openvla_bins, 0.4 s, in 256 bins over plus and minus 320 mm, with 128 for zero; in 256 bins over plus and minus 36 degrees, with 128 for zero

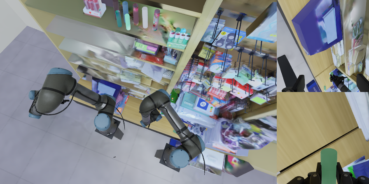R 176 243 1786, 16 29 94, 73 -68 9, 27. L -628 42 1371, 58 4 81, 45 -85 -27, 88. Camera 1875, 0 -37 -93

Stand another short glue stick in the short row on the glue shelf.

127 127 125 131 128 128 0 128 128 128 128 128 128 255
